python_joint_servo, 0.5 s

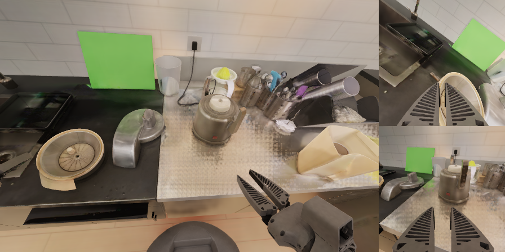R joints -112 -14 -5 -154 1 -26 3, 362 -120 159, 86 27 -43, 30 -95 0, 38. L joints 80 24 -48 -112 -70 51 3, 466 558 132, 85 6 -53, 35 -81 48, 12. Camera 230 94 563, 64 -11 -76, -8 -99 7
right.servo_j([-1.953, -0.249, -0.087, -2.680, 0.014, -0.447, 0.057])
right.gripper.move(0.038)
left.servo_j([1.395, 0.427, -0.844, -1.952, -1.227, 0.891, 0.049])
left.gripper.move(0.012)

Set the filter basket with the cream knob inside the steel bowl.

right.gripper.move(0.040)
left.servo_j([1.398, 0.433, -0.852, -1.958, -1.237, 0.900, 0.055])
left.gripper.move(0.014)
